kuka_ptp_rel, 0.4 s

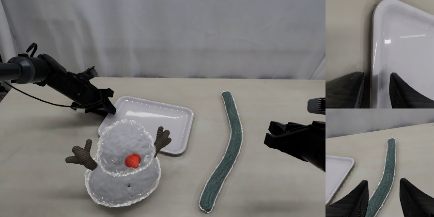R joints 4 73 -16 -11 -27 17, 327 -262 171, 90 14 -42, 9 -98 -15, 33. L joints -3 143 -108 -46 54 33, 527 159 21, 21 -57 -79, -22 -82 53, 27. Camera 5 -2 498, 75 -2 -66, 1 -100 3

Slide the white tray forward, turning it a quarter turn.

R: PTP_REL {A1 0.47, A2 0.01, A3 0.00, A4 1.25, A5 0.12, A6 -0.98}
R: GRIP(34.4)
L: PTP_REL {A1 -0.36, A2 0.49, A3 0.15, A4 -0.25, A5 -0.61, A6 0.66}
L: GRIP(17.3)
